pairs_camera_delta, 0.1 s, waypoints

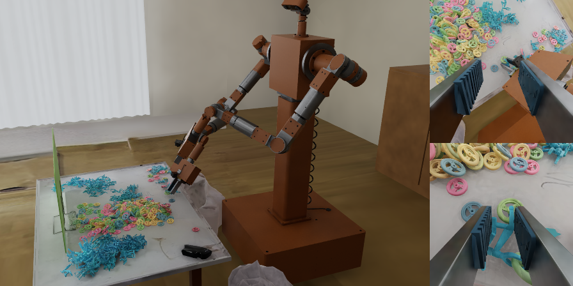R -208 227 1980, -55 83 -7, -57 -31 76, 21. L -162 68 1842, -49 68 54, 19 -52 83, 37. Camera 930, 0 -94 -34

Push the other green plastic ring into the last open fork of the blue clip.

R: position x=-12 y=-5 z=+5 rotation rx=+5.9 ry=-6.9 rz=+3.8 grip=-21 | L: rotation rx=+0.0 ry=-0.1 rz=-0.3 grip=-1
